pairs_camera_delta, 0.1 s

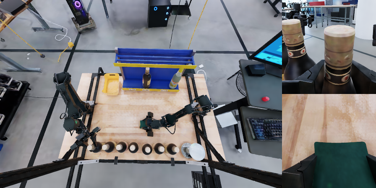R 13 246 892, -81 21 55, 3 -92 39, 51. L -283 321 659, 62 76 -19, -78 58 -25, 28. Camera 929, 0 -41 -91

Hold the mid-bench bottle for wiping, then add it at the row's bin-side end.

R: position x=+0 y=+0 z=+0 grip=-40 | L: position x=-1 y=+2 z=+4 rotation rx=+2.4 ry=-0.7 rz=+0.9 grip=-28
